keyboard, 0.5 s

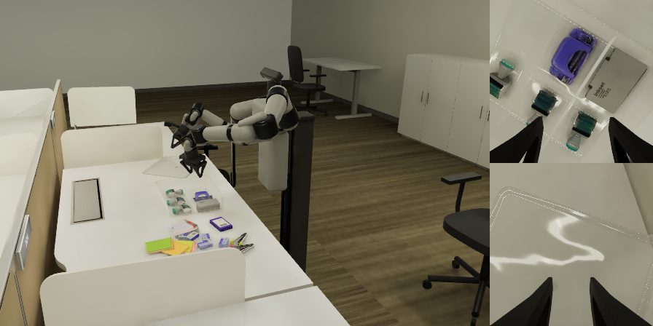R -397 727 2270, -57 82 -8, -8 4 100, 32. L -215 685 1748, 9 96 28, 78 10 -61, 56. Base. Camera 845, 0 34 94, 100 0 0

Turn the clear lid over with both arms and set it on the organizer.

R> d33 f35 w74 i1 e14 l8 x1 L> d7 r26 s55 i15 q30 l9 x1
